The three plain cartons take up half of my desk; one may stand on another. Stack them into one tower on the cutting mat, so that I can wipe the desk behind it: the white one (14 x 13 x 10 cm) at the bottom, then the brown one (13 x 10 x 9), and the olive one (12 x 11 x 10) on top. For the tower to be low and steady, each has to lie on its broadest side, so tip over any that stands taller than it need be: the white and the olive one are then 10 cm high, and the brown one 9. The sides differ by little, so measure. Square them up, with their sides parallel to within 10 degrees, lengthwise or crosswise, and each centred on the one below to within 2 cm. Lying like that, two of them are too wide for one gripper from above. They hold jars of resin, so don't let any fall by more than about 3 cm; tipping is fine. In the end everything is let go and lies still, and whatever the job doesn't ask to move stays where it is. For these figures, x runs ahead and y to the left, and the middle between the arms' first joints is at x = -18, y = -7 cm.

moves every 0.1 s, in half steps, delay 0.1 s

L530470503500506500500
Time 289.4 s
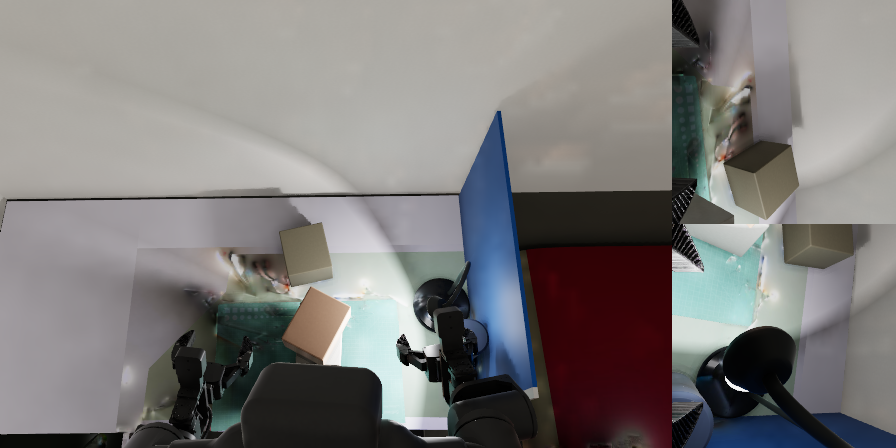C569 R541818313490581558599502516106e559768203 L431818314510557582599498489105e417750183

L560438503500514500500
L576438505500516500500e445500514
L574460505500516502500e440510525
L572472505500518500500
L572480507500516500500
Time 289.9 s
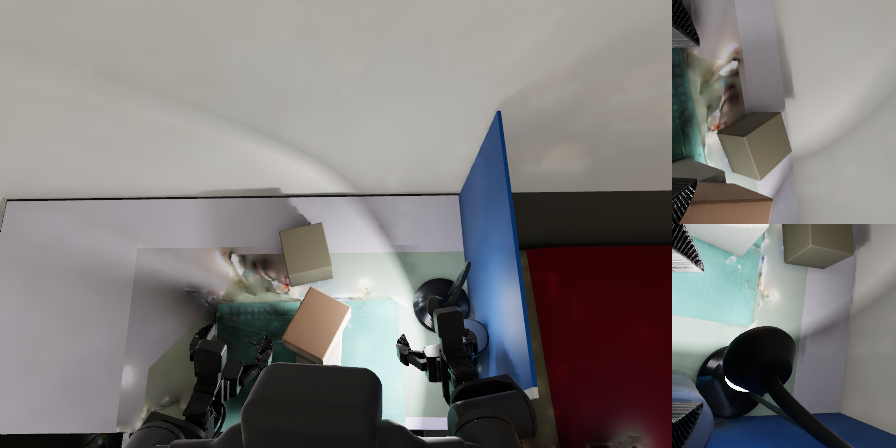C569 R541818313490581558599502516106e559768203 L447807314520558579597499477105e409752187

L574490507500516500500
L576492507500516500500e480534539
L574494505500516500500e483536544
L576494505502518500500
L570496506502516500500
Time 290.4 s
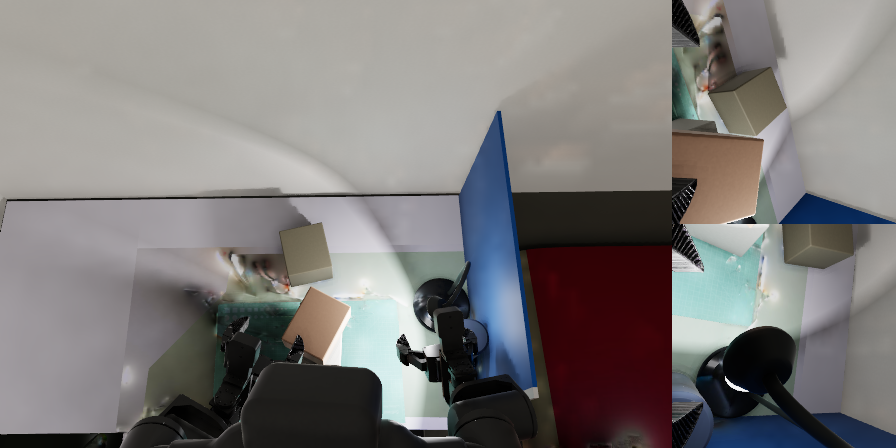C569 R541818313490581558599502516106e559768203 L465806315530559575593499463105e406760195

L544500505500510500500
L536500503500506500500
L534500503500506500500
L534500501500508500500
L526500502500506500500
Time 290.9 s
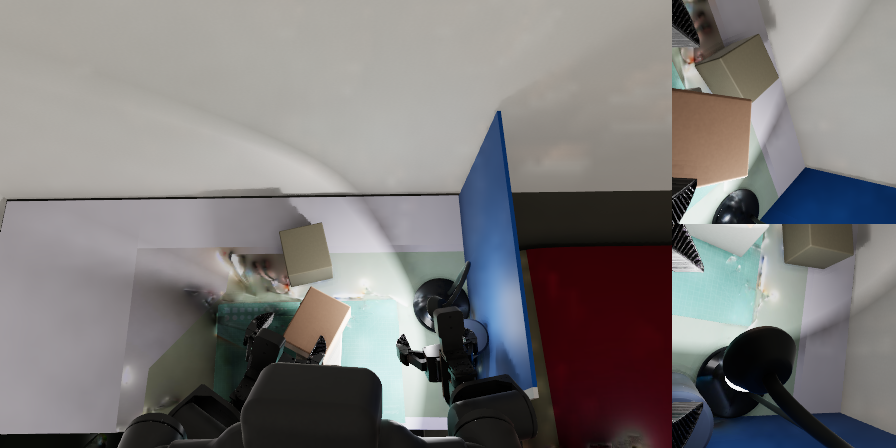C569 R541818313490581558599502516106e559768203 L475806316535559573590499457105e407765202

L522500501500506500500
L520500501
L516502502500504502500
L516502500
L516500502500504500500
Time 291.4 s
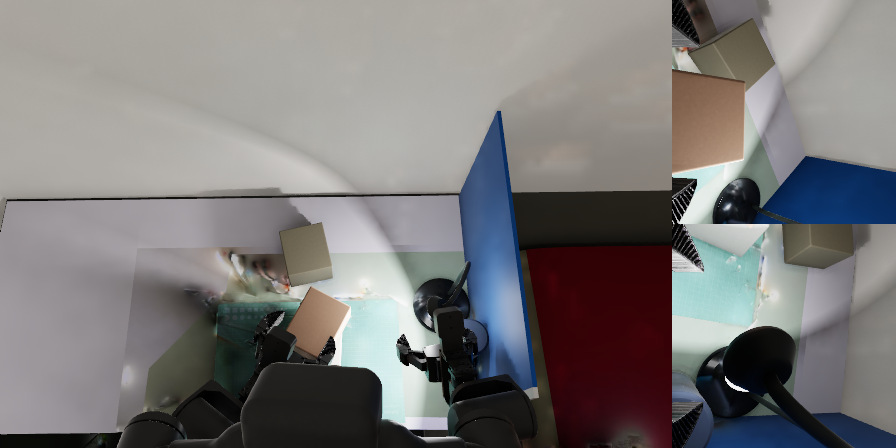C569 R541818313490581558599502516106e559768203 L479806316538559572589500453105e408768205

L514500500
L508502501
Le495504509
hold
hold
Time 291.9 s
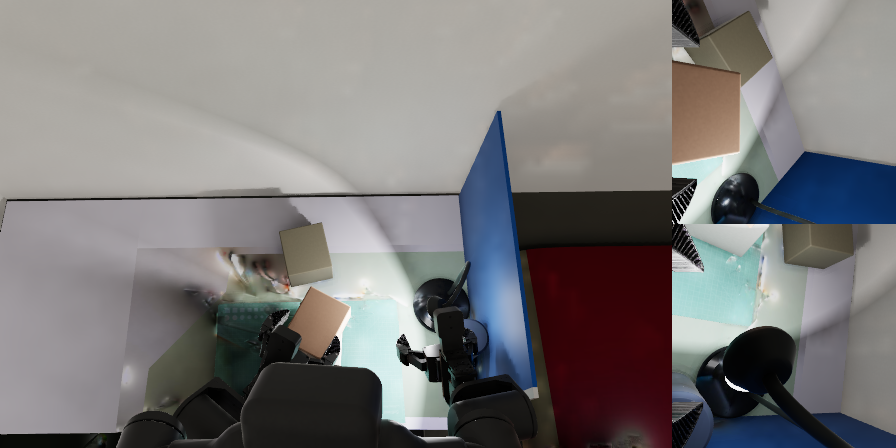C569 R541818313490581558599502516106e559768203 L481806316539559571588499452105e408769207

hold
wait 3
L500512500
L502524500502498500500
L505536505
L507544507
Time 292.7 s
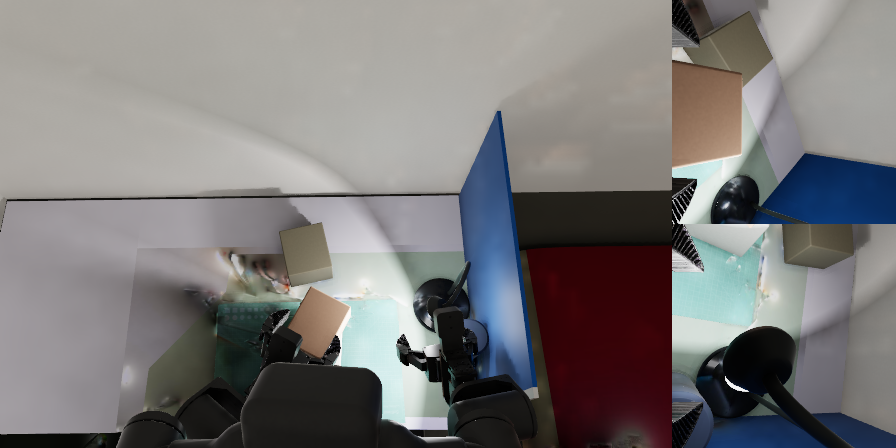C569 R541818313490581558599502516106e559768203 L482810317538558572588500453105e408769207

L506542513
L508540515
L506532511
L505526509
L505512507500500498460
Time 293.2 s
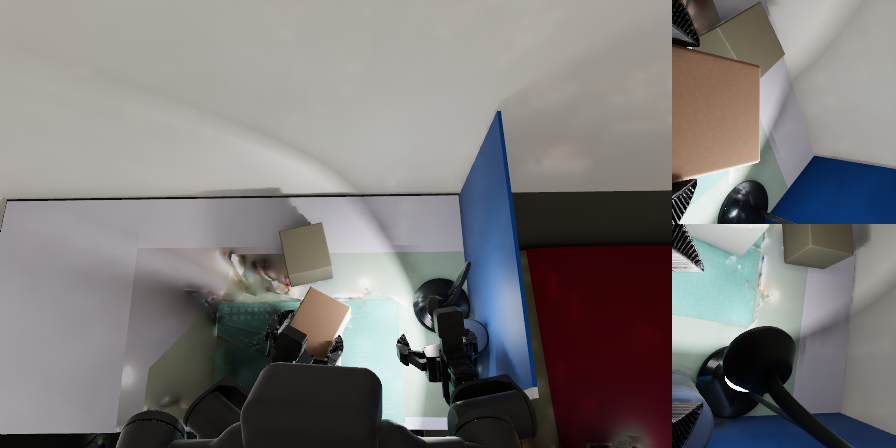C569 R541818313490581558599502516106e559768203 L483819320538559572588500453105e409770209

L504502503500500498460
L502496502500500498460
L500498500500500500460
L500498500500500500460
L500498500500500500460
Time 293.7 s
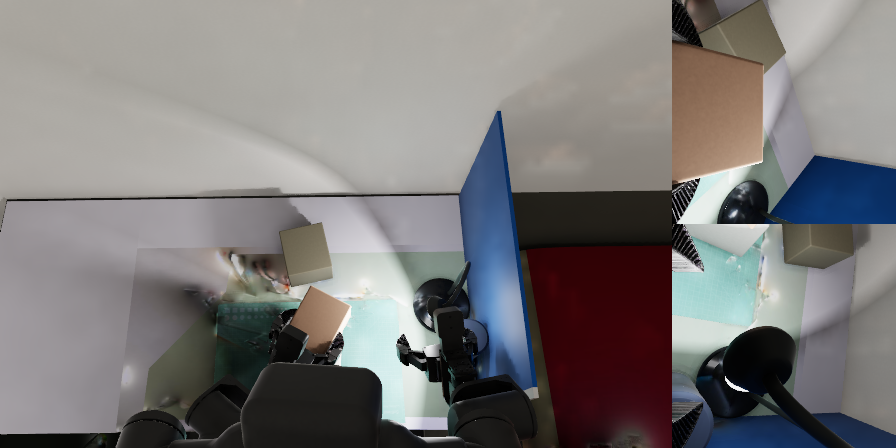C569 R541818313490581558599502516106e559768203 L483820320538558572588500453098e409771209

L487470506500498500490
L472442512
L451452527502492498490
L436482533502490498490
L429502530502490500490
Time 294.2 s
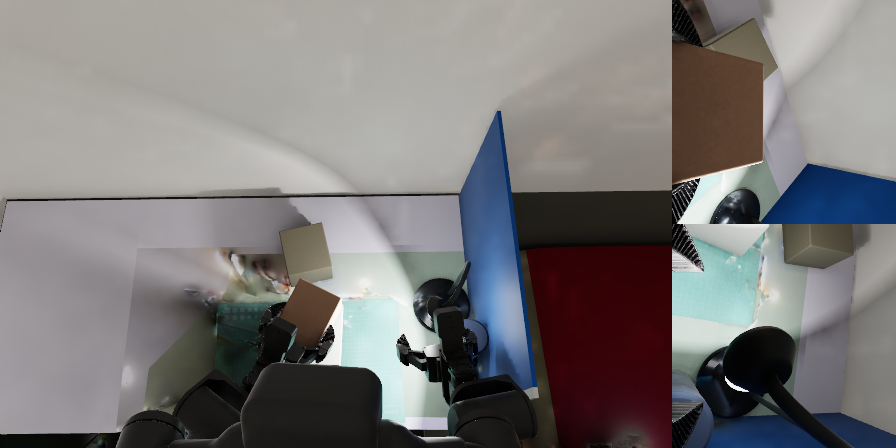C569 R541818313490581558599502516106e559768203 L475814323536559573590499456098e408770209

L450500523502494500490
L450506521500494500490
L443506528500492500490
L428508534502490502490
L452504523502494500490e487498506
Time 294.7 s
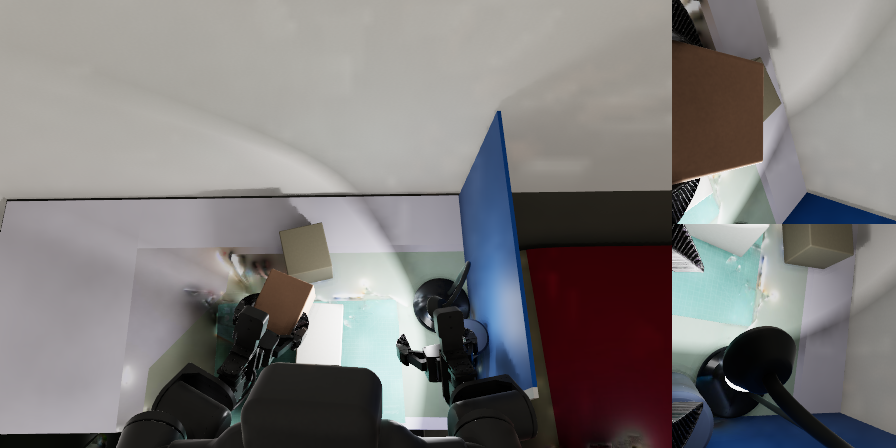C569 R541818313490581558599502516106e559768203 L461815330531558575593500462098e406769208

L455510528500492500490
L448518537500492500490
L437520545502490502490
L457512532502494500490
L467518533502494500490
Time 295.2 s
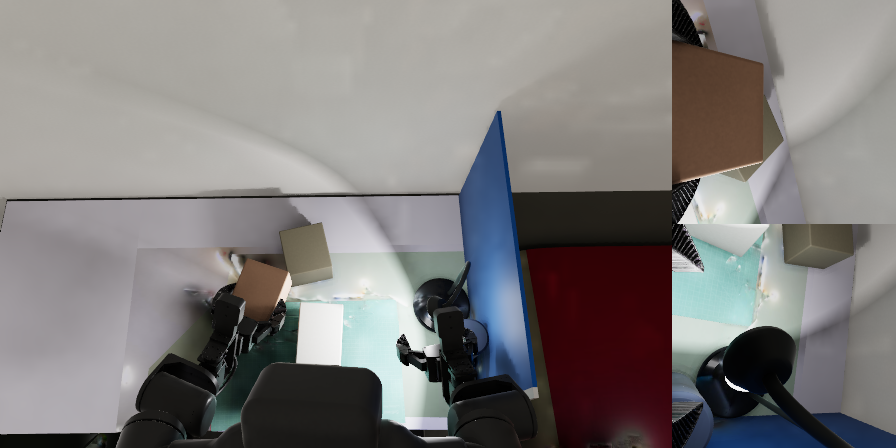C569 R541818313490581558599502516106e559768203 L450819336526559576595500468098e405770211

L463528543502492500490
L454534552500492500490
L468520538
L472524538502494500490
L475536545502492498490
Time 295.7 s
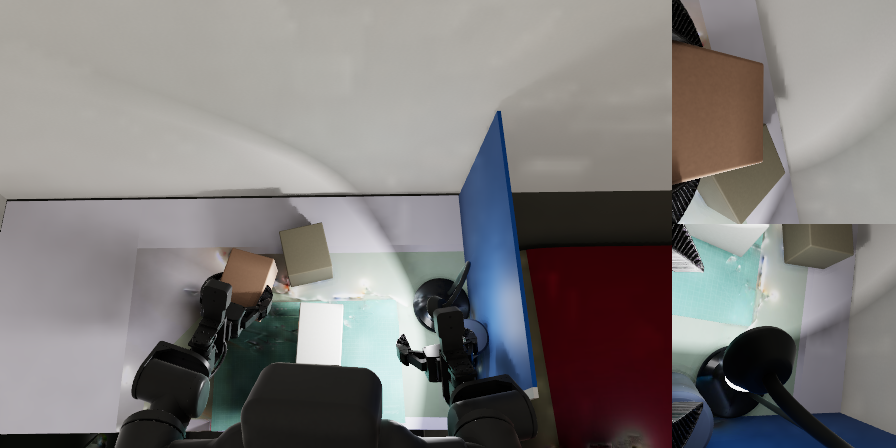C569 R541818313490581558599502516106e559768203 L440826346522559578596500473098e405773218

L470546552502492500490e499514544
L480528537e491508535
L478528537500496500490
L477536545500494500490
L474540551502494500490
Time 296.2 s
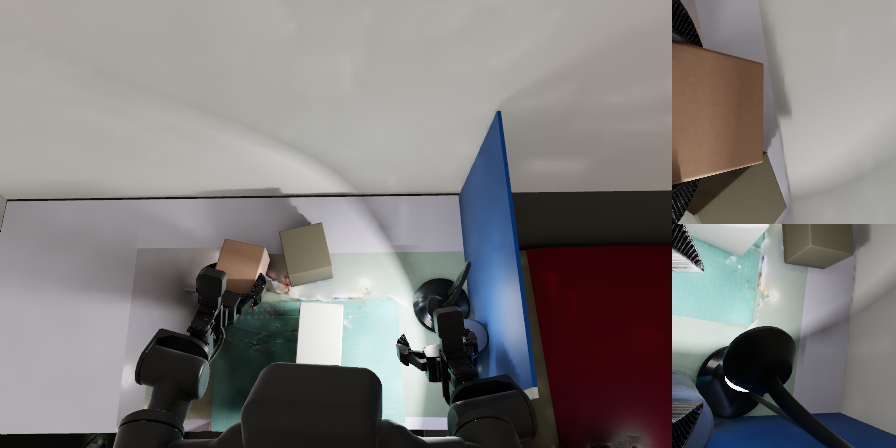C569 R541818313490581558599502516106e559768203 L434837356517559579598500479098e406776226

L482528538
L485524532500496500490
L485522530
L487518530502496500490e494502529
L488514525e490500525
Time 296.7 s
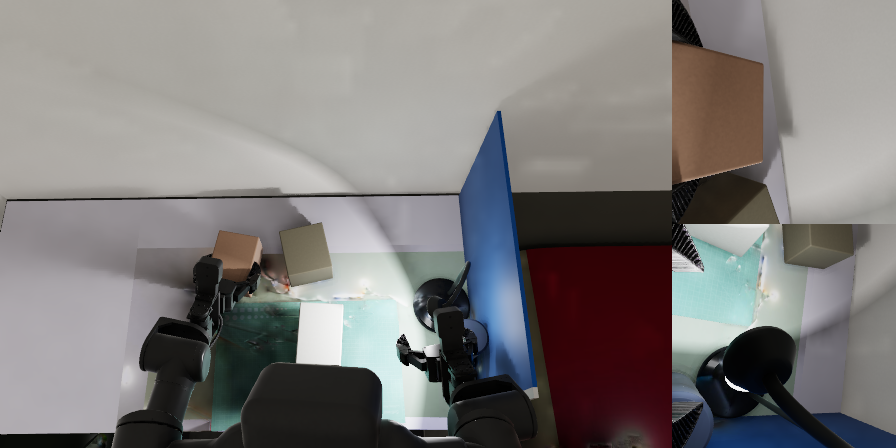C569 R541818313490581558599502516106e559768203 L430844364515559580598500482098e408778234

L491512519
L494508515502498500490
L494506513
L496506514
L494506515
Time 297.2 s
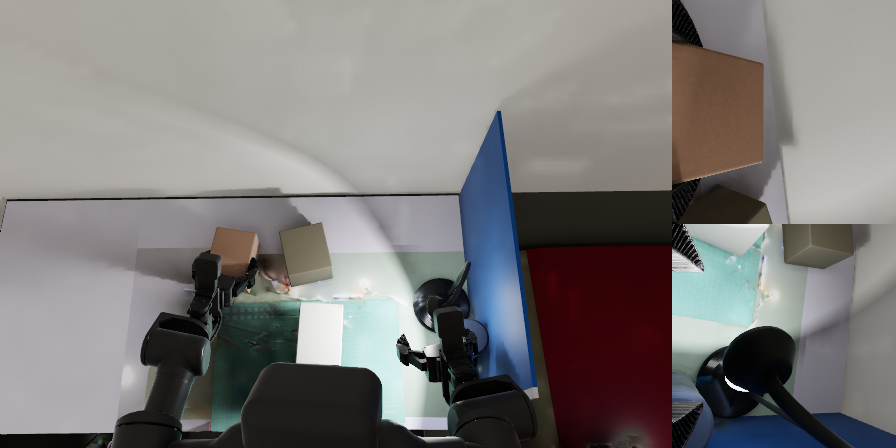C569 R541818313490581558599502516106e559768203 L428847367513559580599500483098e407778238

L496506516500498498490
L498502512
L499496506e487496508
L499494504e485496504
L497496504
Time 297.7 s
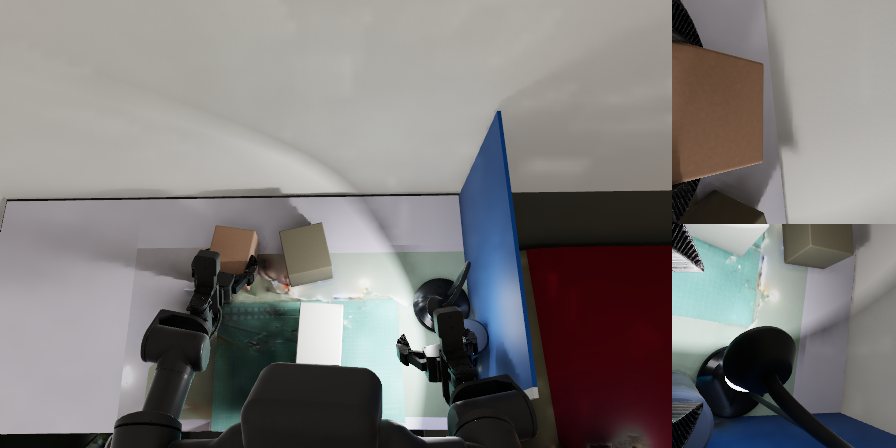C569 R541818313490581558599502516106e559768203 L427848368513559580599499484098e407778240

L501496504
L499496504
L499496504
hold
hold
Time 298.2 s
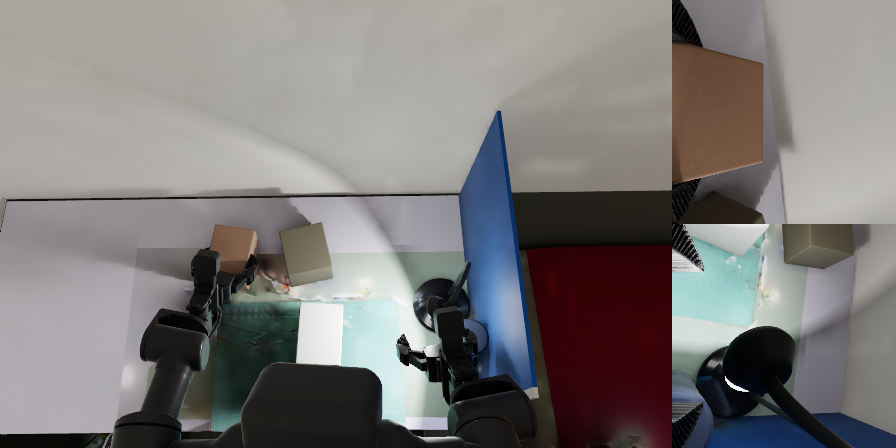C569 R541818313490581558599502516106e559768203 L427848369513558580599500484098e406778240

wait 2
L500508498
L500514498
L501518496500500502490
L503518496
L503518496
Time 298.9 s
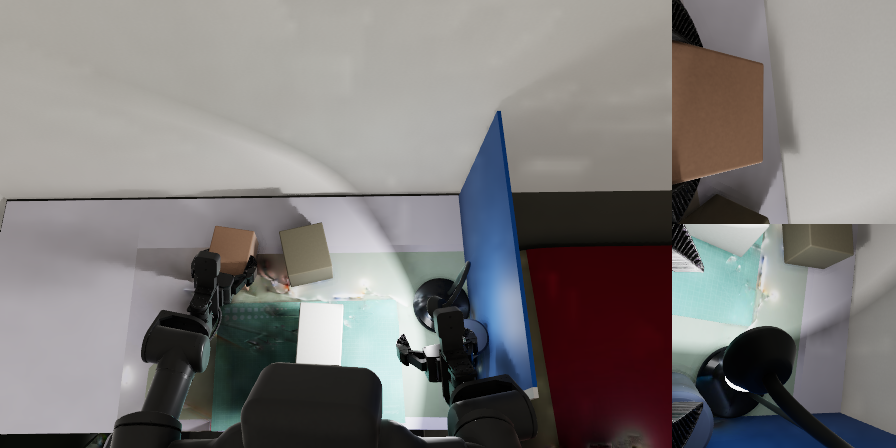C569 R541818313490581558599502516106e559768203 L427850369513558580599500484098e406778241

L503518496
L502510498502502500514
L504504499502502500509
L502502498500500500508
L502502498498500500505
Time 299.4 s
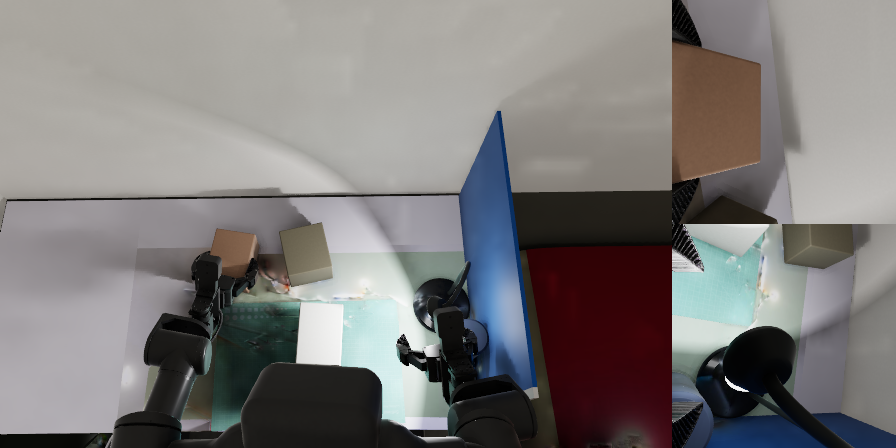C569 R541818313490581558599502516106e559768203 L427853369513557581599501484102e407779241

L502504498e491498503
hold
hold
L498504498
L498482488
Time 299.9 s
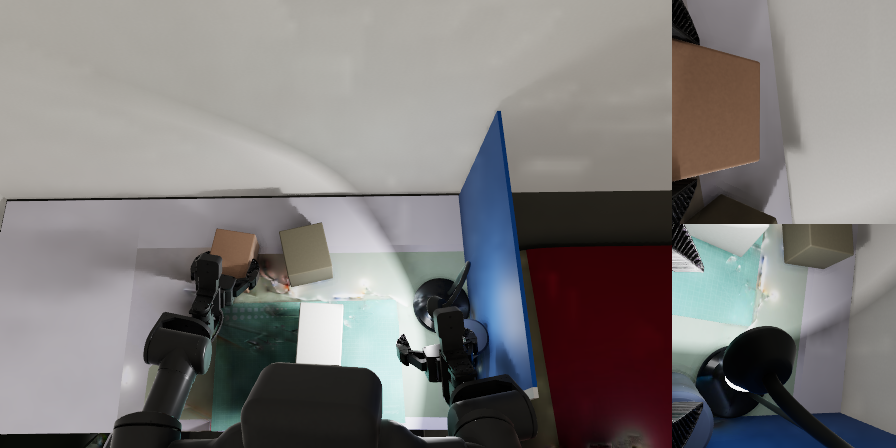C569 R541818313490581558599502516106e559768203 L427853369513558581599501484105e406778241

L497462479
L495446477
L495446477
L495448477
L497448477
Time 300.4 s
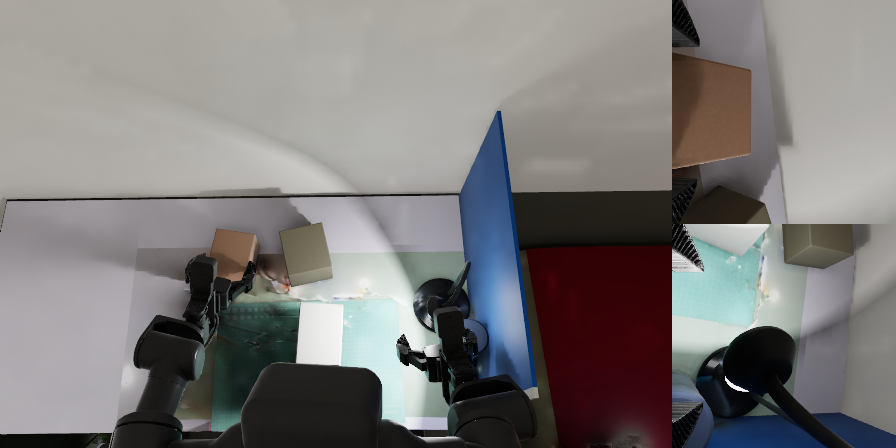C569 R541818313490581558599502516106e559768203 L426843364513558580599501484105e402776235

L498468486
L501488494
hold
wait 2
L523492481496498501500
L544484462490498500500
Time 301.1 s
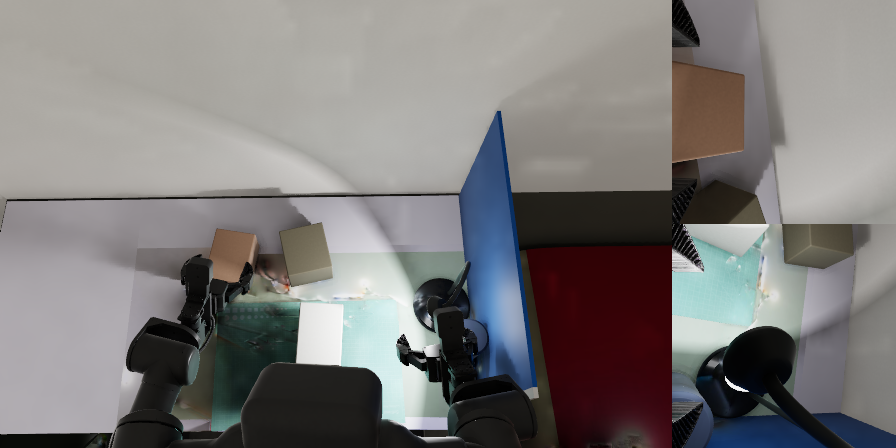C569 R541818313490581558599502516106e559768203 L426837360511559580599502485105e401775231

L561478457490500499500
L557476458490498500500
L559478456488498500500
L559478460490498499500
L559480458490498499500
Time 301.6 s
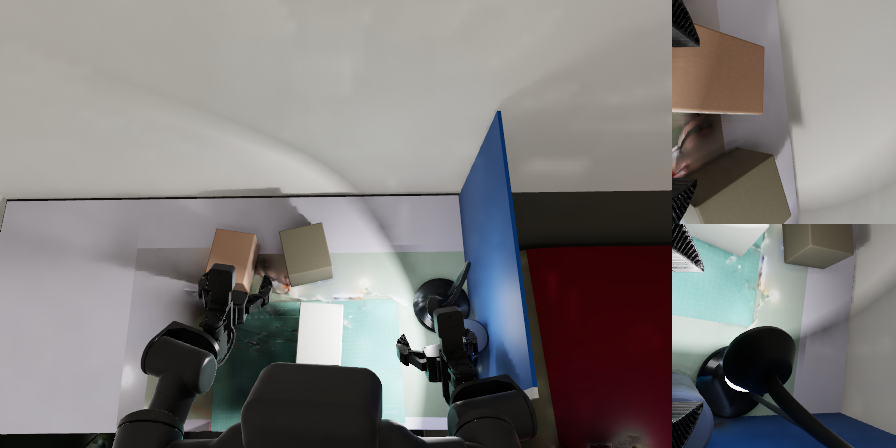C569 R541818313490581558599502516106e559768203 L438833350509567574599501487105e406776227

L561482455490498500500
L559482458490498499500
L559486456488498498500
L559490454488498500500e529506498
L561490457490500499500e524504500
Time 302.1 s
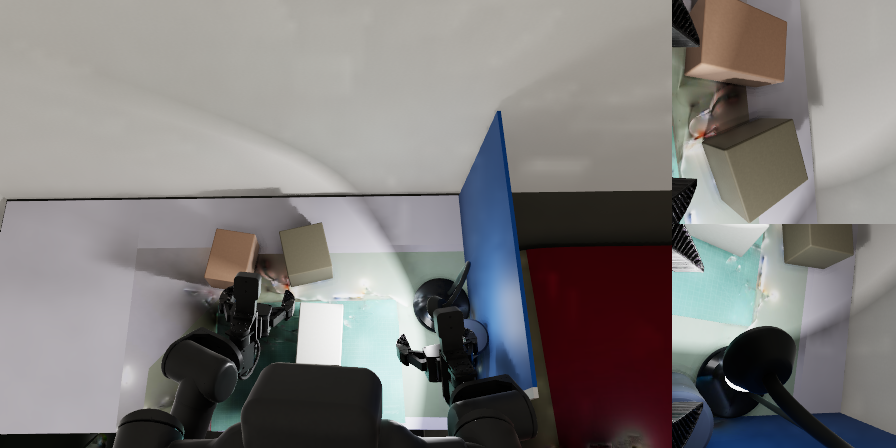C569 R541818313490581558599502516106e559768203 L453829338506575566600500490105e417779225

L559494458490500500500
L561496457488498500500
L563498455488498498500e535504499
L559500456490498499500e524502500
L557506458490498500500
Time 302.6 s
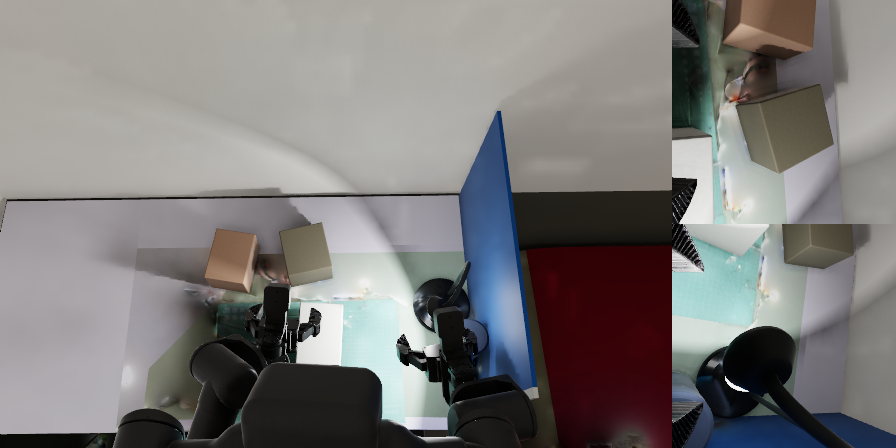C569 R541818313490581558599502516106e559768203 L467828327504581559600501493105e425780224

L557508458488498498500
L537506471492500499500e510502503
L526506478494500501500e493502509
L523506481494500501500
L531504480
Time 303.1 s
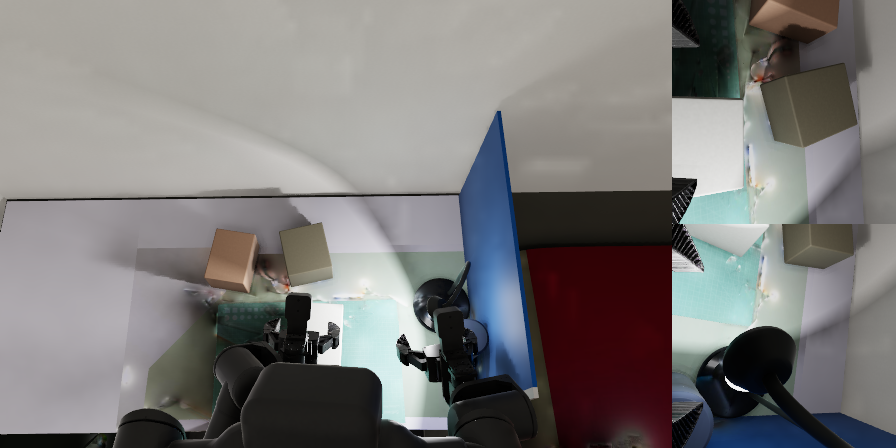C569 R541818313490581558599502516106e559768203 L476830320503585553600500494105e429780224

L525504484496500499500
L519506483e488504512
L516504486496498501500e477504519
L511504492
L515502494
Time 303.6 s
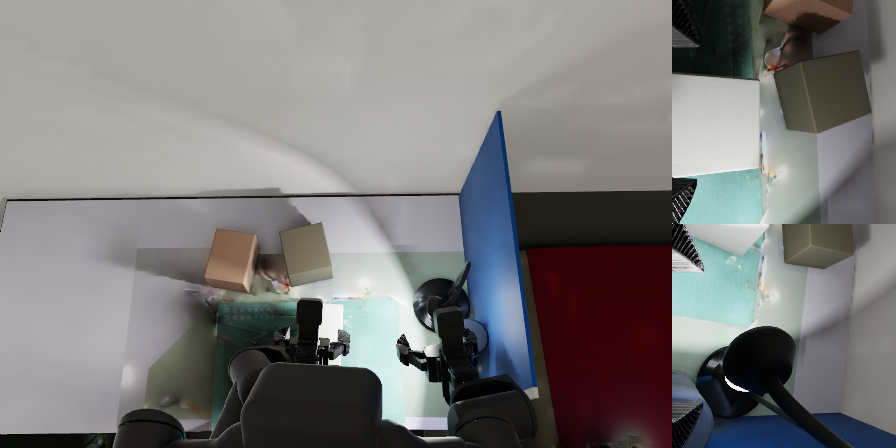C569 R541818313490581558599502516106e559768203 L480830316502586551600500495105e428780225

L511502492498500500500
L512502490e483504516
L507502493e481504517
hold
hold
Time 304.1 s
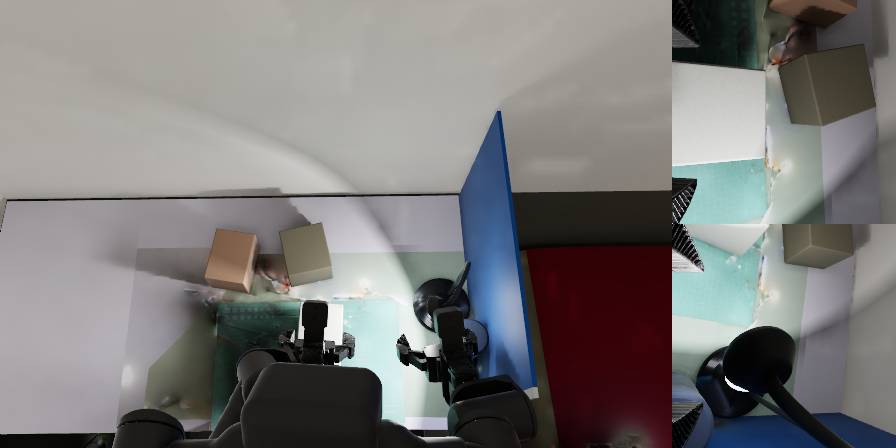C569 R541818313490581558599502516106e559768203 L482831315502587550600500495105e427781227

hold
L501520504
L501540508
L499550508
L500550510e469502530
L501542508498500500500e467502533
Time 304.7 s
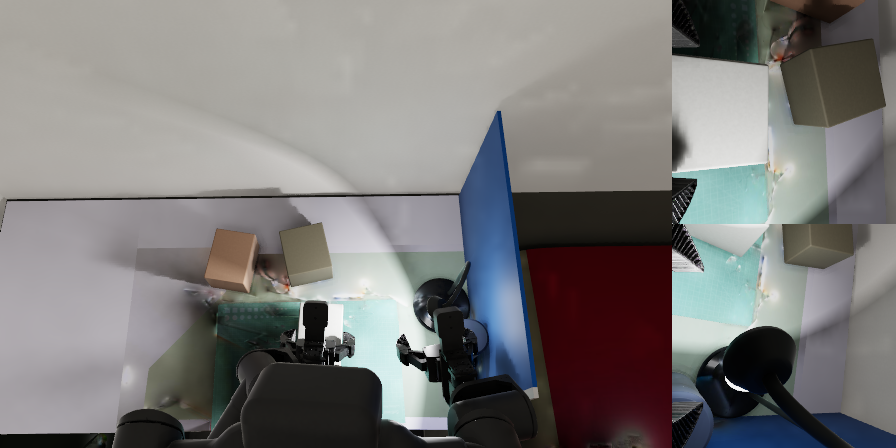C569 R541818313490581558599502516106e559768203 L483839316503587550600499495105e424781229

L499534508
L501516504500500500460
L500506500500500500460
L500500500500500500460
L500502500500500500460
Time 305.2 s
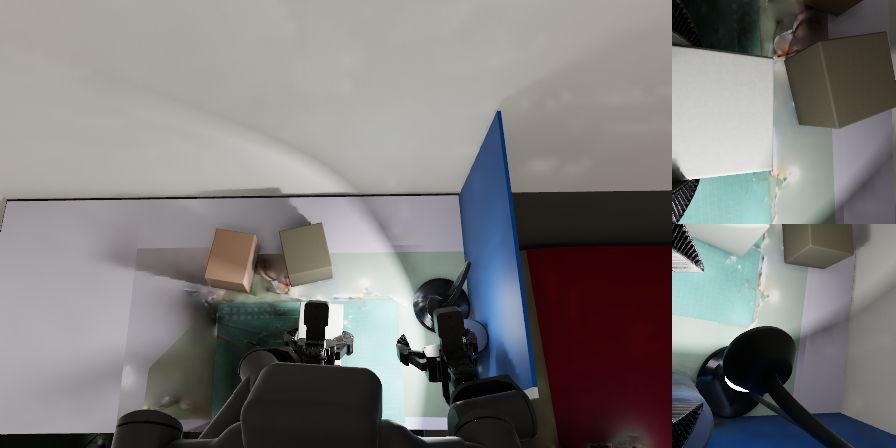C569 R541818313490581558599502516106e559768203 L482843317503587549600500495098e421781232

L500502500500500500460
L500502500500500500460
L496472499499500496490
L494444499500500490490
L487452506502498476490e448490494
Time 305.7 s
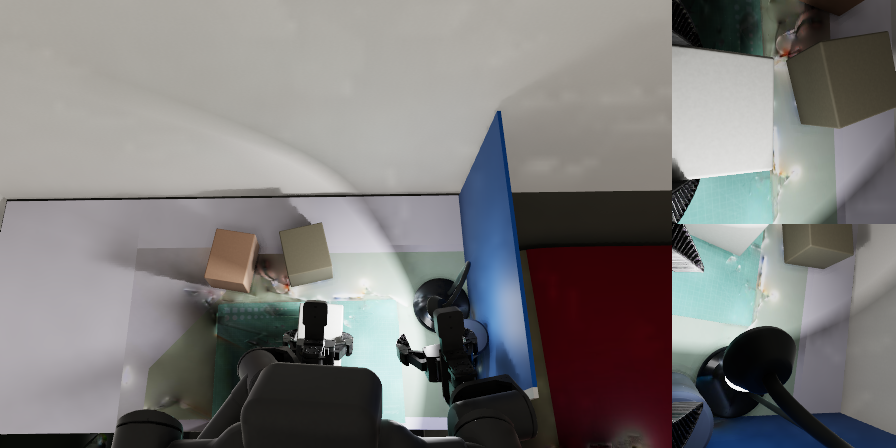C569 R541818313490581558599502516106e559768203 L482840317505587548600498495098e419780232

L481482507501498466490e425482489
L471500508501496466490
L475498504499496465490
L475498502499496465490
L475500504501496464490
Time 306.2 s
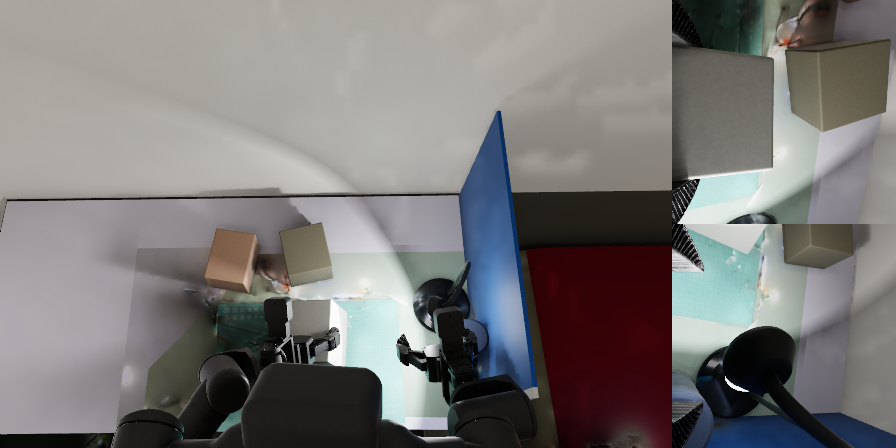C569 R541818313490581558599502516106e559768203 L478837318532581548594465497098e404775227

L475502504499496464490
L474506500497496465490
L473506504499496465490
L475506502499496465490
L473508502499496465490
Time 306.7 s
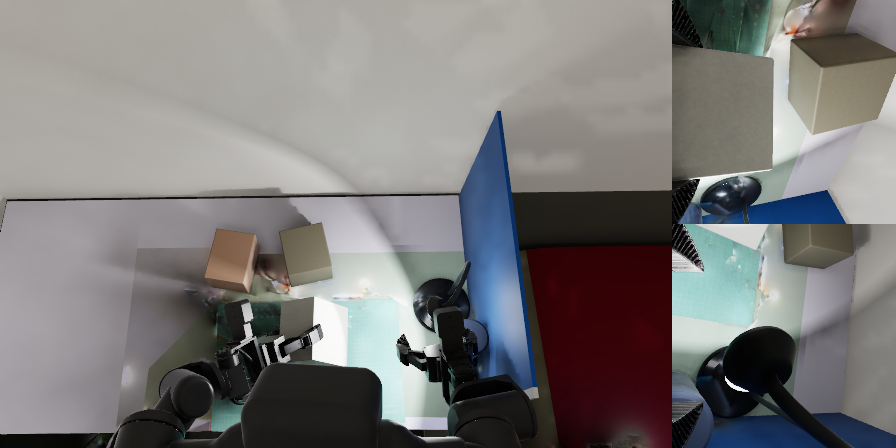C569 R541818313490581558599502516106e559768203 L474837318556567549577436499098e394770222

L475508502499496465490
L481508503499498480490
L485506504499498482490
L491498505500498474490
L485502506499496478490
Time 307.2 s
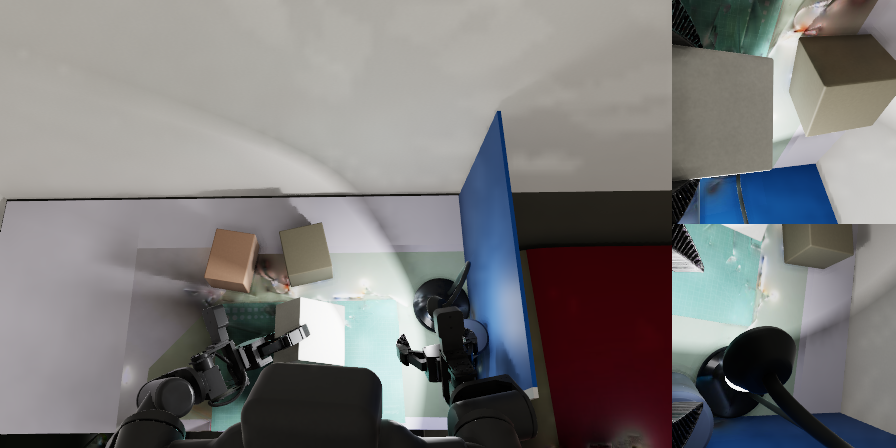C569 R541818313490581558599502516106e559768203 L470839318570551549559419500098e391768221

L485504506499498478490
L489502506500498474490
L487504506499498478490
L493500505500498488490
L499496504
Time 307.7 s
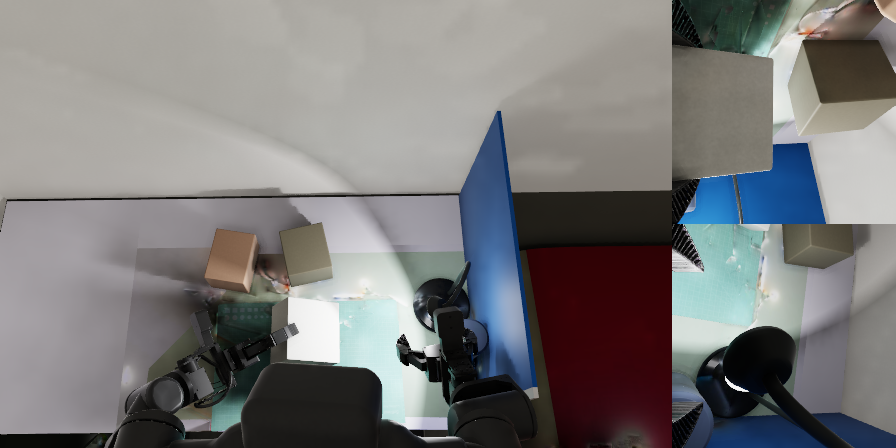C569 R541818313490581558599502516106e559768203 L467841319577540550545411502098e391768223

L504494503
L504494503
L504494503
L504494503
L504494503
L502496502
L502496502
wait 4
L494512501
L486522502502500500490
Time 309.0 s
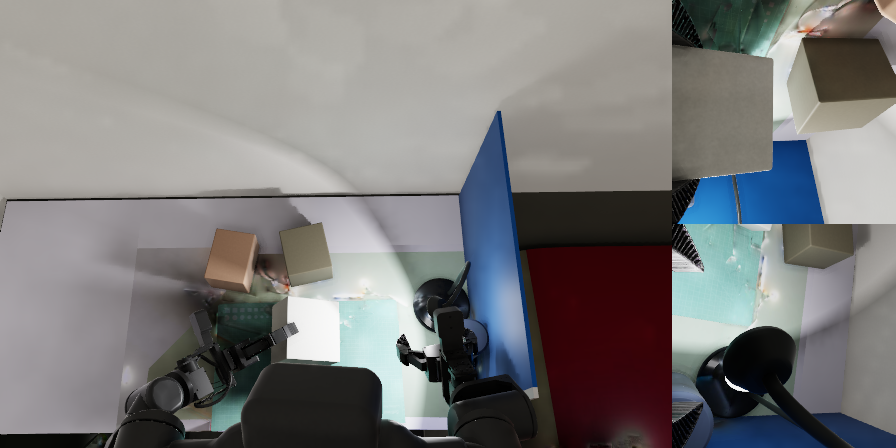C569 R541818313490581558599502516106e559768203 L467840319577538551543410501098e391768223

L488530500
L494528497
L500518498500500500514
L498510498500500502509
L500504498500500502508
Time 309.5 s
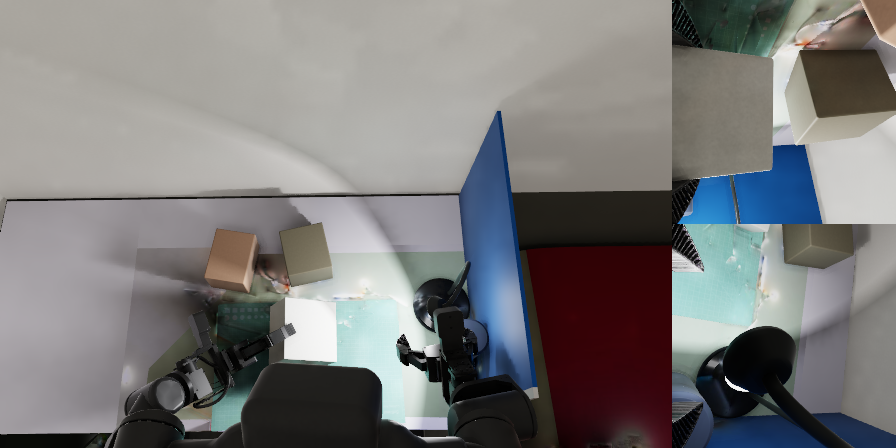C569 R541818313490581558599502516106e559768203 L466844320577538551543410500101e392769225

L501504496
L499506496
L499506494
L499506496
L499504496
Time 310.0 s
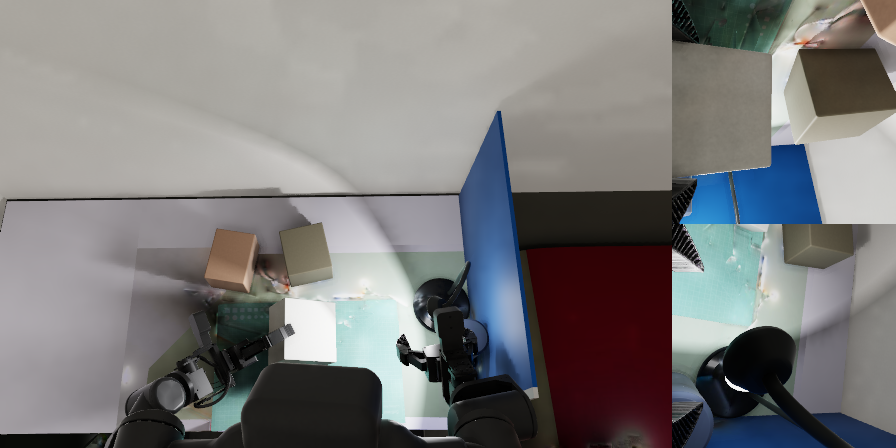C569 R541818313490581558599502516106e559768203 L466844320577538551544410500105e392769225

L488498498
L476492498
L470484499
L472482500
L478486501
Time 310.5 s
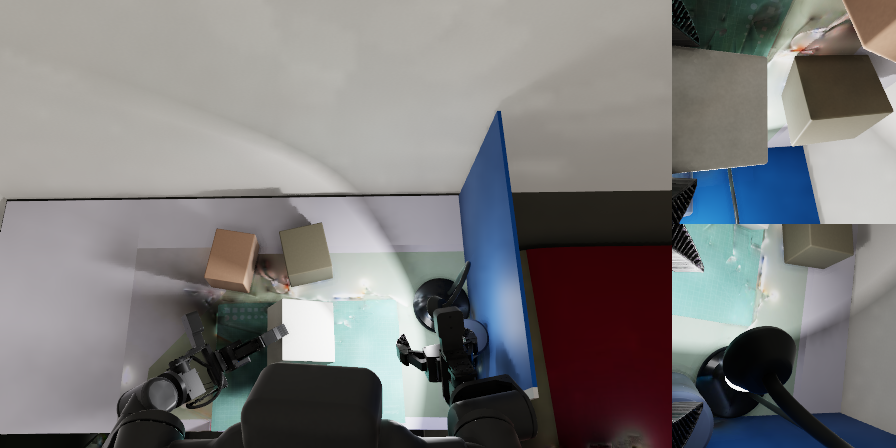C569 R541818313490581558599502516106e559768203 L461842319577539551544410501105e390767224

L482490501
L484490500
L484490500
L484488500
L482488499
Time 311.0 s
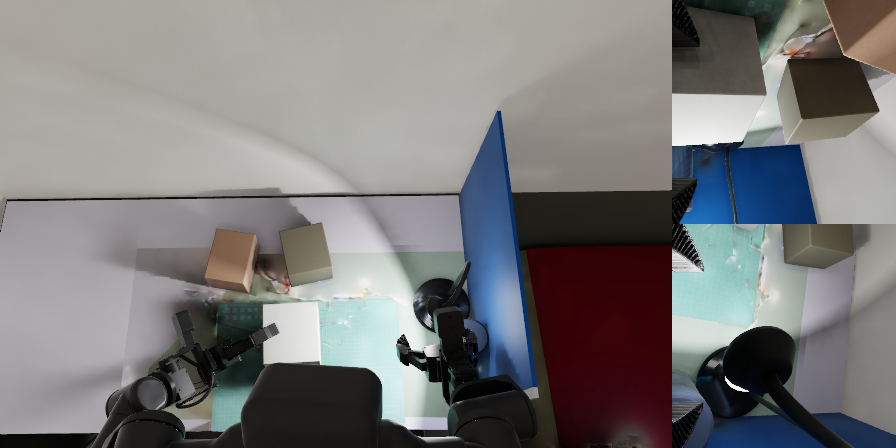C569 R541818313490581558599502516106e559768203 L456840319577538551544410501105e386764223

L464466499
L448444498
L459462502
L486488498
L503500496
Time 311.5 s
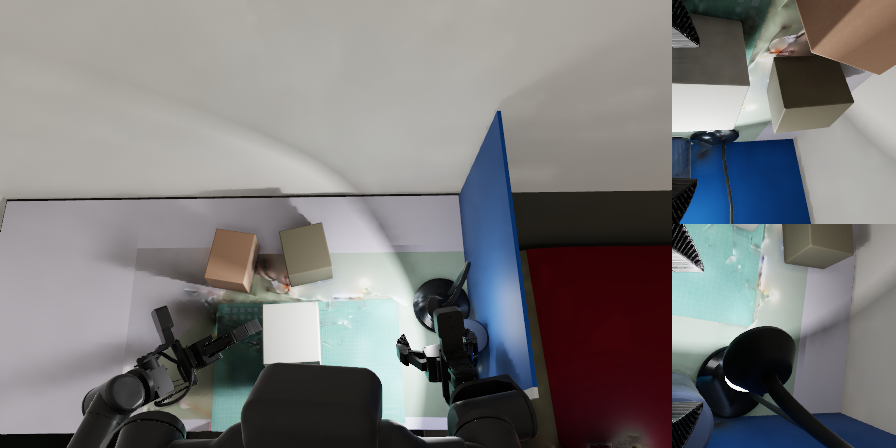C569 R541818313490581558599502516106e559768203 L449833319577538551544410500105e381760222

hold
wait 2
L489496523504502515500
L477494545507502531500
L473484561510502538500
L475484561511502536500
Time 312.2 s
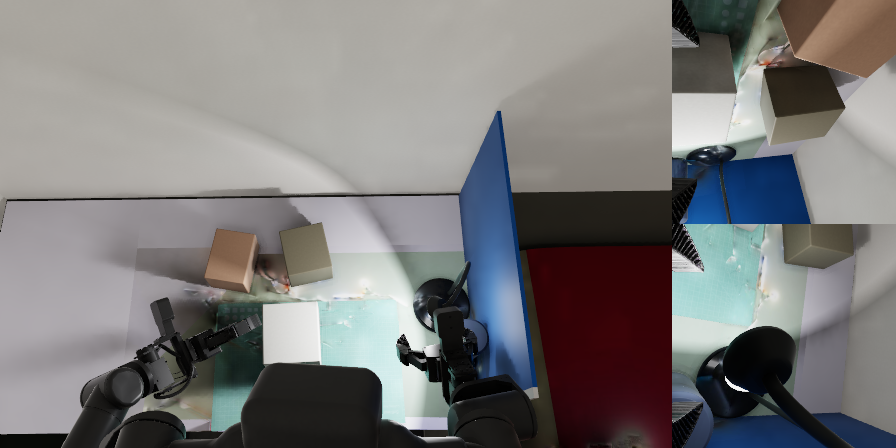C569 R541818313490581558599502516106e559768203 L446833324571548552557418498105e380759224

L475486559513504536500
L473488559513502536500
L475492557511502536500
L477498557510504538500
L477502559510504538500
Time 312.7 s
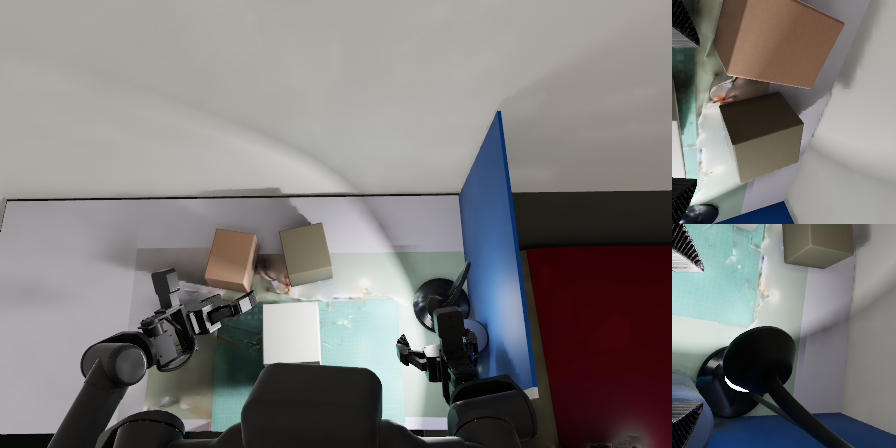C569 R541818313490581558599502516106e559768203 L438832339552564556581442491105e378760231

L477506557511502536500
L477514557511502536500
L479522556509502536500
L480524552507502533500
L483520544508502528500
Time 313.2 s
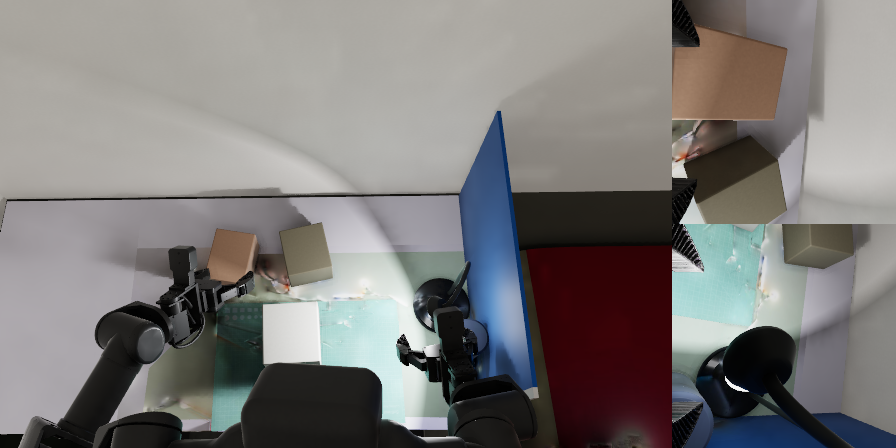C569 R541818313490581558599502516106e559768203 L431836354527574562596476485105e380763243

L486516536507502523500
L493510519502500512500
L495508517503500509500
L489512517502500512500
L491510517502500512500
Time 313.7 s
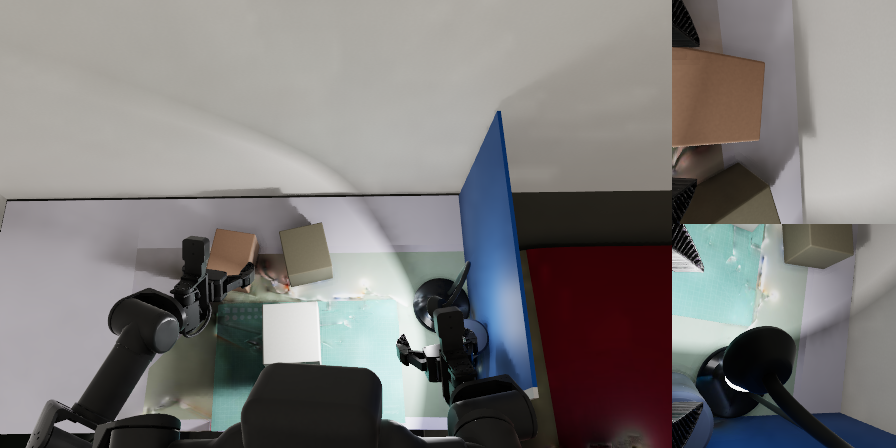C569 R541818313490581558599502516106e559768203 L428838360518574564598490484105e383765248

L494508515503500509500
L494508513501500508500
L494508511501500508500
L494506513503502509500
L493508509503500509500
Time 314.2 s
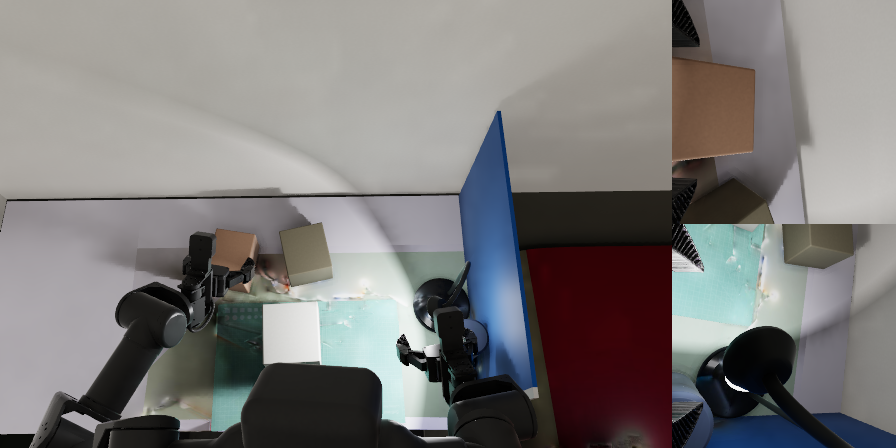C569 R541818313490581558599502516106e559768203 L426840364512575565599498484105e385766251

L497504506
hold
hold
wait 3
L501512504498500498500
L505524507
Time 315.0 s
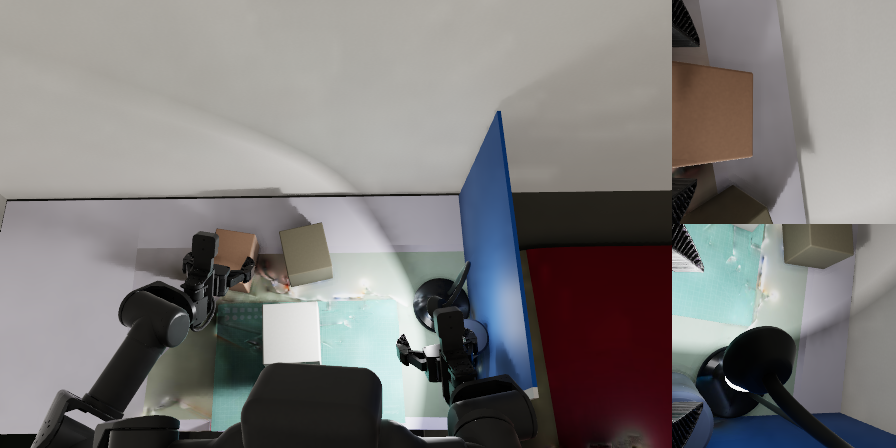C569 R541818313490581558599502516106e559768203 L426841365510574566599501484105e386767252

L505534509
L505538509
L503540509
L503540509
L503534507
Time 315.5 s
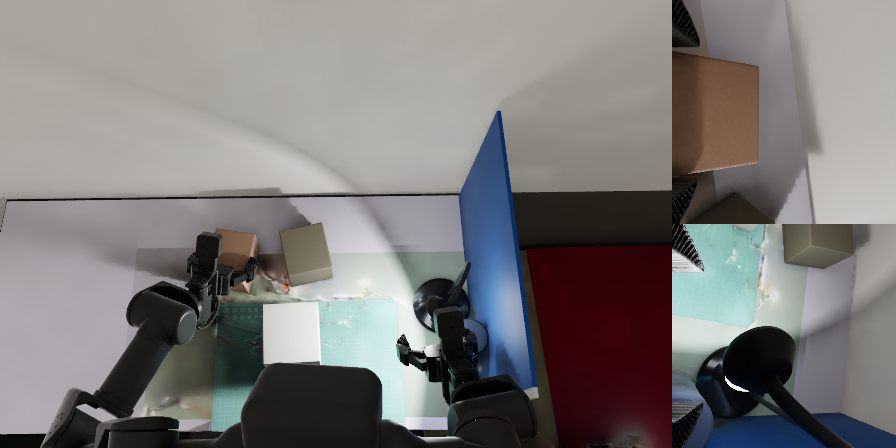C569 R541818313490581558599502516106e559768203 L426850367510574566599500484105e389769255

L501526506
L501512504498500500460
L502504500498500500460
L502500500500502500460
L500502498500500500460
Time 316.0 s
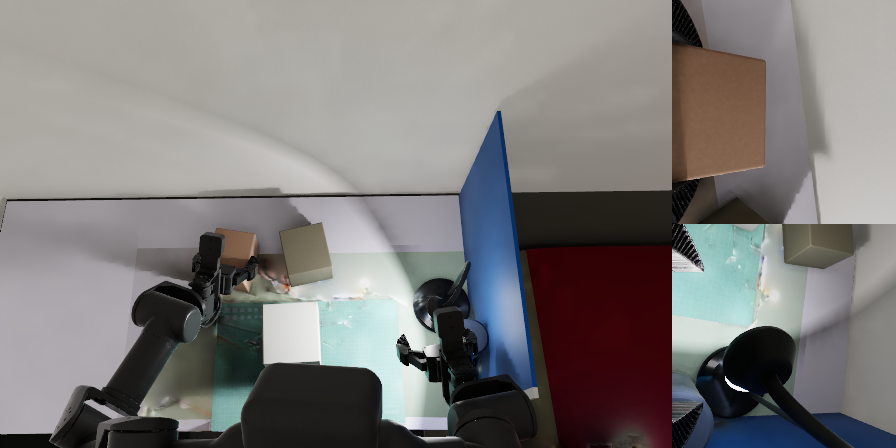C569 R541818313490581558599502516106e559768203 L427854368511575565599500484098e391770257

L500502498500500500460
L500502498498500500460
L503470494
L503438492
L514408488504498501490
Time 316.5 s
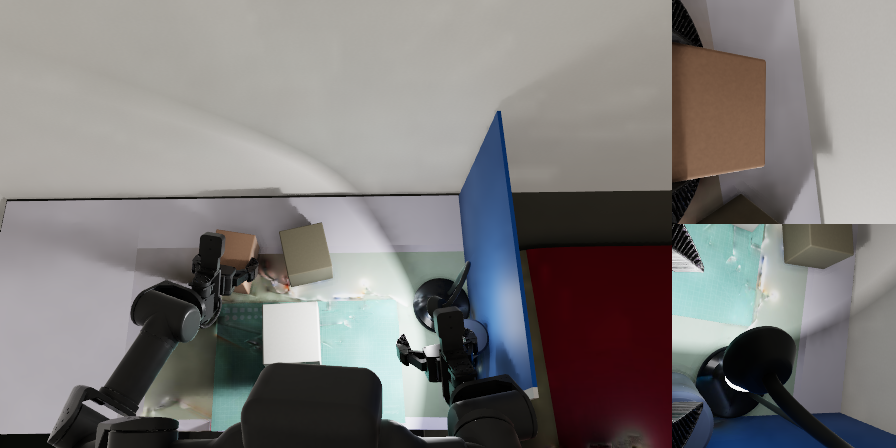C569 R541818313490581558599502516106e559768203 L427849366510576564599500484098e390769255

L526400478504496499490
L538402463502496498490
L536402463e509510467
L543408454502496498490e521518465
L550418447502492498490
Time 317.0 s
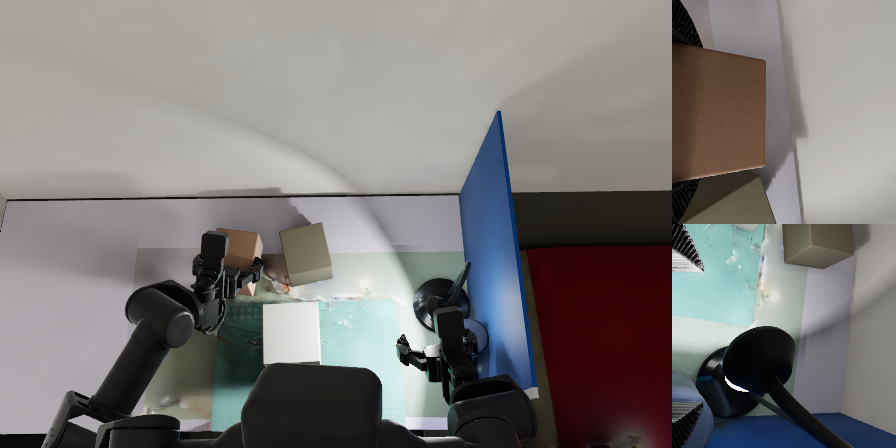C569 R541818313490581558599502516106e559768203 L434828359507576565599501488098e388769249

L551444443502492498490
L550464447502494498490
L544478448500494498490
L549490447502494498490
L551500443502494498490
